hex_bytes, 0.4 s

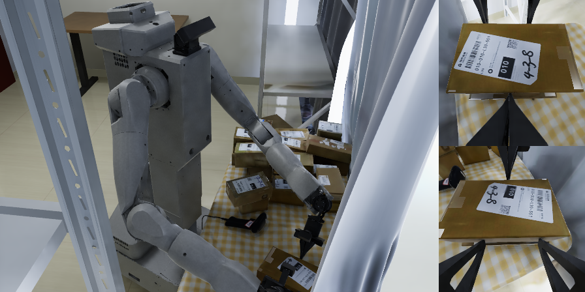R 222 1103 748, 42 64 64, 84 0 -55, 89. L 301 1099 883, -36 76 -54, -84 -1 55, 0. Base. Camera 1225, 0 56 83, 100 0 0

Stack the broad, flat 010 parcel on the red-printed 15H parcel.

8427F48698217F37D10327B47EF7F480F7B27EEFFF800800800
